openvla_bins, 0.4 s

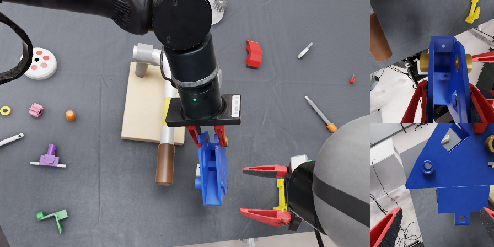R 113 120 491, -98 -8 18, 18 -73 66, 73. L 42 31 467, 22 66 72, 96 -3 -26, 31. Camera 700, 24 -32 -92

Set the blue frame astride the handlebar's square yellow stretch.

128 128 128 128 128 128 206 95 62 155 188 56 149 0
